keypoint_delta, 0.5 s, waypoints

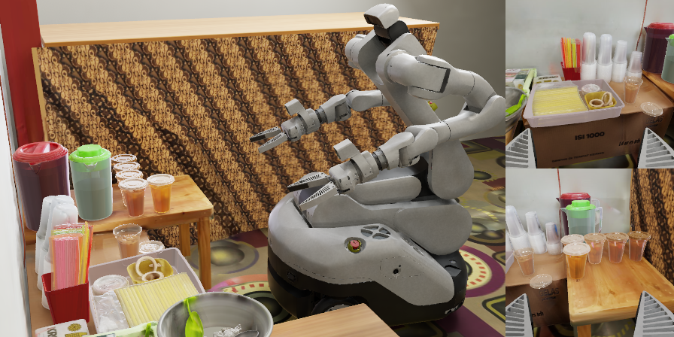R 14 640 2007, -91 35 -23, -24 2 97, 119. L 126 642 1523, -91 38 -17, -19 -1 98, 119. Base. Camera 908, 0 34 94, 100 0 0

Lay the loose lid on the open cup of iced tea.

R500500500 L500500500501500496499500504 B525500505
